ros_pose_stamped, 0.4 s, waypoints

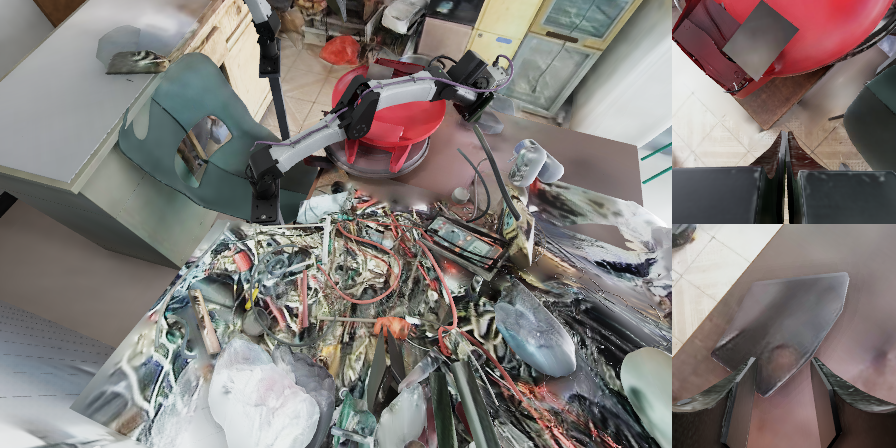R 671 -81 62, 81 22 -55, 25 -97 -2, 44. L 265 141 246, 38 -71 -59, -92 -36 -16, 0. Camera 171 -829 810, 3 45 -89, 100 -7 0
right_pose: {position: {x: 0.6714, y: -0.0811, z: 0.0619}, orientation: {x: -0.874, y: -0.107, z: -0.470, w: 0.067}}
right_gripper: {position: 0.0439}
left_pose: {position: {x: 0.2648, y: 0.1414, z: 0.2460}, orientation: {x: 0.716, y: -0.531, z: 0.411, w: 0.193}}
left_gripper: {position: 0.0000}

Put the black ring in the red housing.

right_pose: {position: {x: 0.6616, y: -0.0883, z: 0.0535}, orientation: {x: -0.887, y: -0.110, z: -0.444, w: 0.061}}
right_gripper: {position: 0.0437}
left_pose: {position: {x: 0.2653, y: 0.1412, z: 0.2470}, orientation: {x: 0.715, y: -0.532, z: 0.409, w: 0.196}}
